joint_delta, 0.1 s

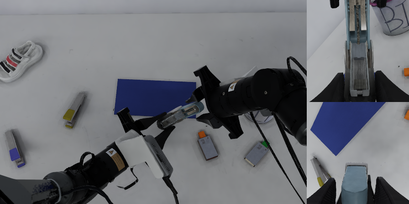R joints 22 93 -70 25 50 62, 331 -83 165, 25 45 -86, -73 -49 -47, 35. L joints -41 105 -35 10 -54 21, 320 -16 109, 65 -72 -24, -73 -51 -45, 27. Camera 1 8 868, 44 0 -90, -1 -100 0

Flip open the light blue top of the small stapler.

R490485491499530503501 L500500500500500500488
